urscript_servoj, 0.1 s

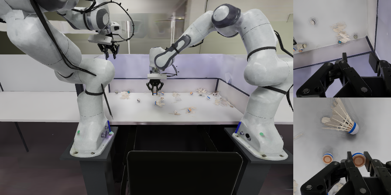R joints 19 39 31 -102 -27 134 60, 448 80 70, 1 -2 -100, -4 100 -2, 26. L joints -6 -57 2 -163 5 133 6, 371 376 360, 45 -1 -89, 21 97 10, 46. Camera -612 118 483, 92 2 -39, 2 -100 0
servoj([0.3347, 0.6748, 0.5368, -1.7842, -0.4766, 2.3326, 1.0537]) # right
rq_move(180) # right
servoj([-0.1077, -0.9890, 0.0352, -2.8413, 0.0826, 2.3211, 0.0963]) # left
rq_move(123) # left

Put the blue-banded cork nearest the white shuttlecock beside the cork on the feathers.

servoj([0.2408, 0.5536, 0.5973, -1.9488, -0.4220, 2.3605, 0.9772]) # right
rq_move(254) # right
servoj([-0.1681, -0.8439, -0.0085, -2.8327, 0.0984, 2.4398, 0.1462]) # left
rq_move(122) # left
